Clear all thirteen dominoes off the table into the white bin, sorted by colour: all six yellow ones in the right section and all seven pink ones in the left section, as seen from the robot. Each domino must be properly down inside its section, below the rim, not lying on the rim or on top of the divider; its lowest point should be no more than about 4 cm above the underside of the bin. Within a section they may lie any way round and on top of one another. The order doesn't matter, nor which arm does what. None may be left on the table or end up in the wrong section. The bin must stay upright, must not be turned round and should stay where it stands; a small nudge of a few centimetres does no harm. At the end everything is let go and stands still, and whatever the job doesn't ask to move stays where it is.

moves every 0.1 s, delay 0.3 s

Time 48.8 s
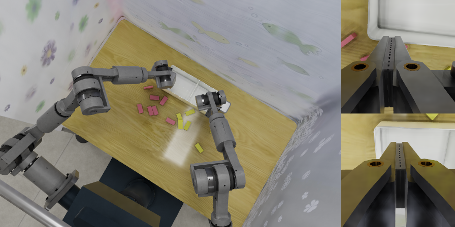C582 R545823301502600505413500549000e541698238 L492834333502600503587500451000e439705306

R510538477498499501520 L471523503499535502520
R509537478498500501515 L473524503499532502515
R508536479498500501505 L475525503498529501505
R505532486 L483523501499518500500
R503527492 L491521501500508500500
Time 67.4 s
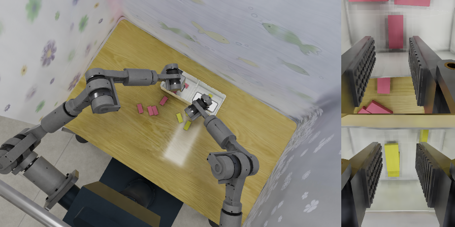C582 R534838306506599510413500550028e551712245 L503840331503600504585499447028e445716306

R473532465494497502500 L479527480499503502500
R483532476496499501500 L489535489
R491531488 L494541495
R497521495 L497531498
R500511497 L497519499e501515507
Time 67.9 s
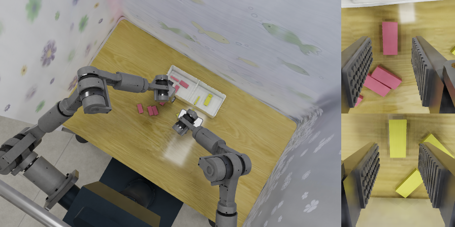C582 R519851287501600501412500547033e546713245 L493848319501600500582499443033e443711305

R500505499e505506502 L499508500e499508507
Re506504501
hold
hold
hold
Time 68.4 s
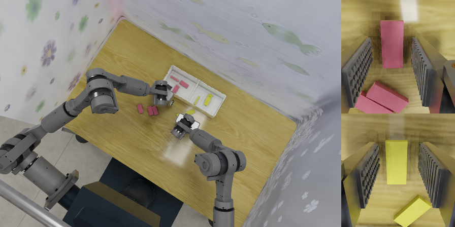C582 R519857286501600501412500547033e545718247 L492858319500600501582500443033e446719306

R502504500499499501496 L499504500
R503508501 L499507500
R502508501 L499509500499499500500
R500507500 L500509500
R500505500e506507502 L500506500
R500504499e508506501 L499504500
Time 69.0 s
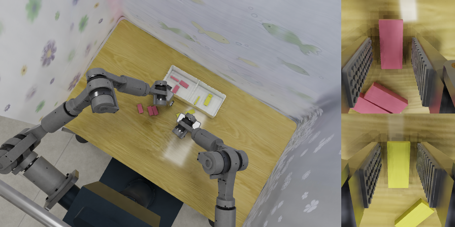C582 R520860286500600500411500546029e547721248 L492860319501600500583499444033e446720307

R499502499 L499502500500500500493e496502506
R500501500 L500501500500500500493e496502507
R500501500500500501491 L500501498500500500488
R500501499500500501491 L500500500500500500494
R500500500500500500488 L500500500500500500492
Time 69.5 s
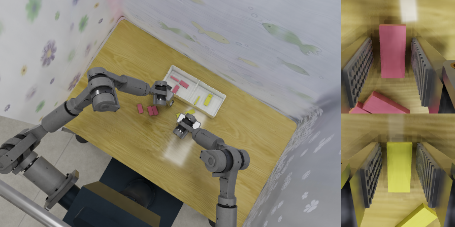C582 R520862286500600500411500546029e549723248 L492862320501600500583499444026e446722308

R500500500500500500495 L500500500500500500495
hold
Le497501504
R499500500500500500506 L500500500500500500506e497501504
hold
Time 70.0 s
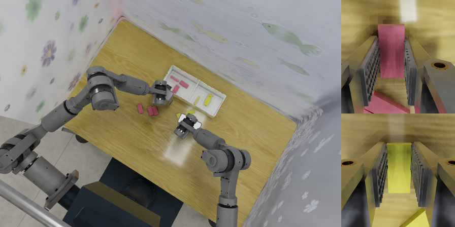C582 R520861286500600500412500547019e549723248 L492862320501600500583500444019e445722309

hold
hold
R503486505 L500481500
R507472509501500499500 L500462500
R514462518502501499500 L504447503
R520457526503502499500 L508438507
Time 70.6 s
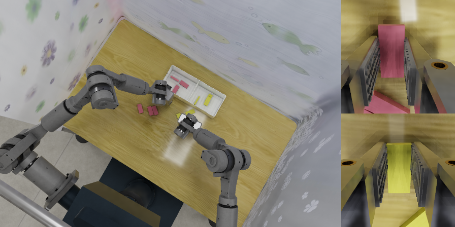C582 R521858287499600500411500546019e551720247 L491857319500600500583500444019e443718310

R522461529503502499500 L517442515502499498500
R523466530503502498500 L526447524503498497500
R524478530504503498500 L530465527502497496500
R523488529503502499500 L529483527502497497500
R522501527503502499500 L519504520
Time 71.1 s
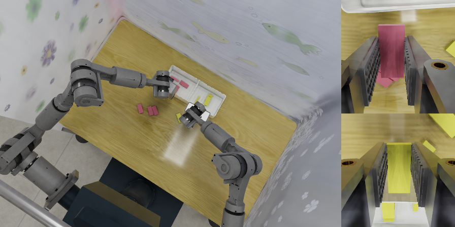C582 R531840299502600503413501548019e555714245 L497830325501600502584500445019e438708310

R521512526503502499500 L512521512501499499500
R516523518 L505544505
R509531511501501500500 L500561501
R504533504 L497561499
R501534499 L496556499
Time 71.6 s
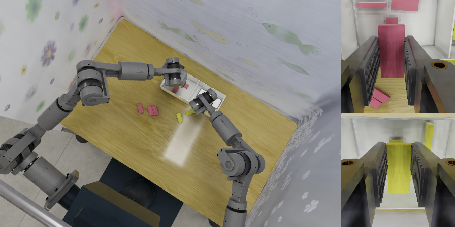C582 R543843314505599509414499551019e558721247 L508838335506600504585497448019e442719311

R500523498499500500514 L497535500500500501514
R499512498499500499511e495507502 L498516499500500501511
R499505500500500500508 L500505500500500500509
hold
hold
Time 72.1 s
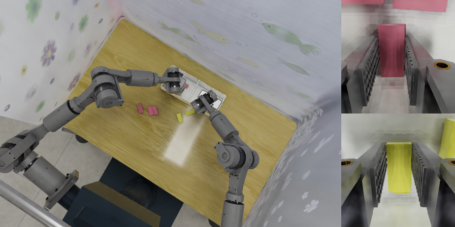C582 R543855314505599509414500552028e557730249 L507858334505600504585498448027e446732312

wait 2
R500486500 L499481501
R500472500 L499462500
R493465498500494499500 L497454498500497499500
R487463495499489499500 L494453497500495499500
R477471489498483500500 L478464488499487500500
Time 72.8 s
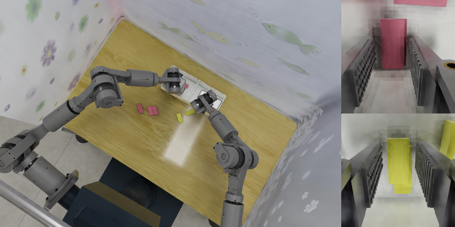C582 R543850314505600509414500552028e557727248 L506851334504600504585499448028e444726311

R470479486497477500500 L465475480498480500500
R469493485497475500505 L457490477499477500500
R468505485497475500505 L451504474499474501500
R467516483497475500507 L452513476499474501507
R467523483497475501505 L452523475499475501507
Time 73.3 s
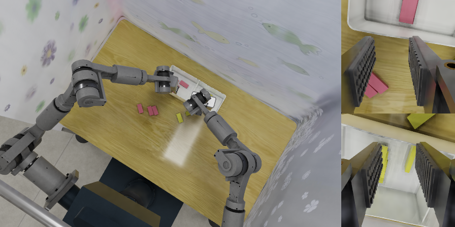C582 R529837307503600506401502513029e554719247 L490836324504600502598496481028e439705306

R470528483496477501500 L455528476499477501506
R473530485497480501500 L459530478499479501500
R482529490498487501500 L470530485499486502500
R491526495499494500500 L483528493500494502500
R496518497 L493518497
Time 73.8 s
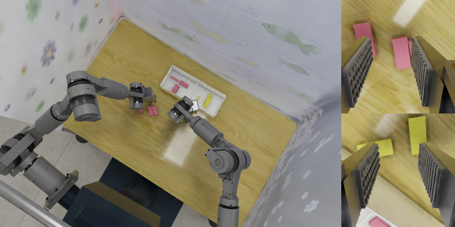C582 R514849299501600501404501472033e549724249 L468849311502600500597498523033e440699298

R499511498 L497510499
R500505500 L499505500
hold
hold
hold
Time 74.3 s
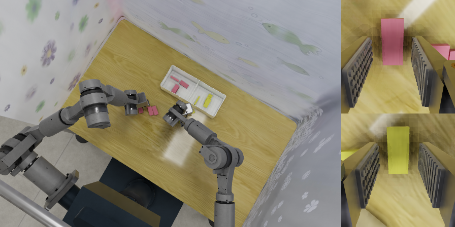C582 R511857298500600500406500467033e546732250 L464857310501600500596499529033e446705295

hold
R500507500 L499508500
R501514500500499501500 L498516500
R501511499 L497512499
R501505499 L499505499
R500502500500500500493 L500502500500501500493
R500501500500500500493 L500500500500501499493
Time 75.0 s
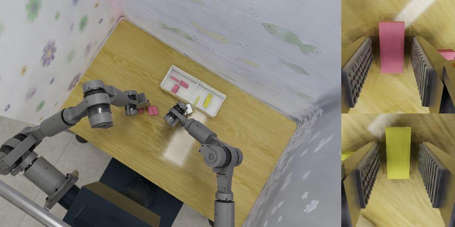C582 R512861298500600500406500466033e547734251 L463862309501600500596499529033e447707295

R500500500500500500489e506506501 L500500500500501500488
R500500500500500500495e507507501 L501501501500501500493
R499501499500501500491 L501501501500500499490
R500500500500500500494 L500501500500501500495
L501499500500501500495
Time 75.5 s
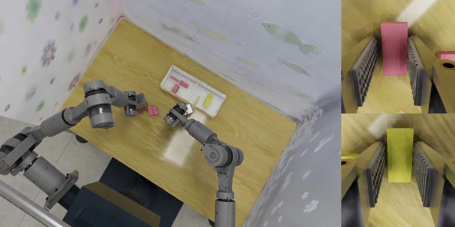C582 R512861298500600501406500466020e548735251 L462862309501600500596500530020e448708295

hold
L500500500500501500506
R500500500500500500506
R502486501500502500500 L509489504500504499500
R504473502500503499500 L516477509500508499500
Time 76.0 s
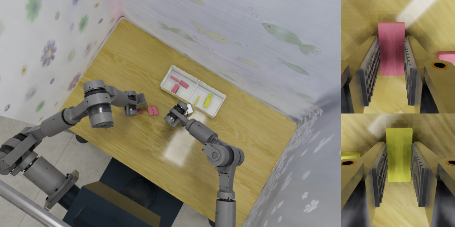C582 R512861298500600501406500466019e549734250 L462862309501600500596500529019e446707296

R513464508501510499500 L531469517501516499500
R523458513502518499500 L546466524502524499500
R530458517503524499500 L552465528502526498514
R534461518504527499500 L554466528501526498496
R535470518504527499500 L555470528501526498494
R535479518504527499500 L554473528502526498493
